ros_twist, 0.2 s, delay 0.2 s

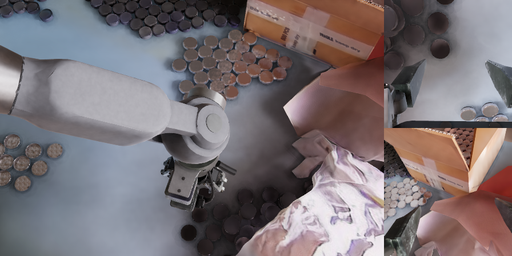R 541 -321 294, 78 25 -57, 28 -96 -3, 88. L 349 43 94, -1 0 -100, 17 99 0, 69. Camera 102 13 977, 39 5 -92, 13 -99 0

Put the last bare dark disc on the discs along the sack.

right_twist: {linear: {x: 0.000, y: 0.000, z: 0.000}, angular: {x: 0.00, y: 0.00, z: 0.00}}
right_gripper: {position: 0.088}
left_twist: {linear: {x: 0.001, y: 0.003, z: 0.003}, angular: {x: 0.00, y: 0.00, z: 0.00}}
left_gripper: {position: 0.070}
